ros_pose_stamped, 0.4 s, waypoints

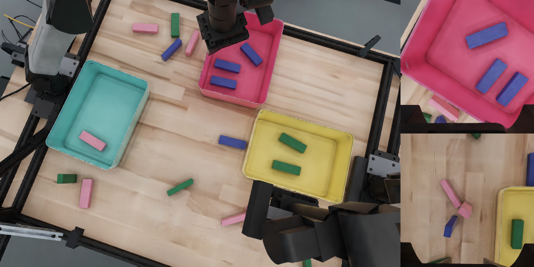R -140 -211 138, -6 21 -98, 100 4 -5, 45. L 210 86 93, 12 -8 -99, -80 -60 -5, 44. Camera -119 1 710, 16 5 -99, 31 -95 0
right_pose: {position: {x: -0.1403, y: -0.2108, z: 0.1381}, orientation: {x: -0.690, y: -0.716, z: -0.054, w: 0.094}}
right_gripper: {position: 0.0455}
left_pose: {position: {x: 0.2098, y: 0.0858, z: 0.0933}, orientation: {x: 0.892, y: -0.446, z: 0.071, w: 0.007}}
left_gripper: {position: 0.0438}

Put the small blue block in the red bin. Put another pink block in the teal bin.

right_pose: {position: {x: -0.1846, y: -0.2040, z: 0.1092}, orientation: {x: -0.734, y: -0.675, z: -0.053, w: 0.053}}
right_gripper: {position: 0.0454}
left_pose: {position: {x: 0.2291, y: 0.1271, z: 0.1035}, orientation: {x: 0.961, y: -0.249, z: 0.119, w: 0.014}}
left_gripper: {position: 0.0447}
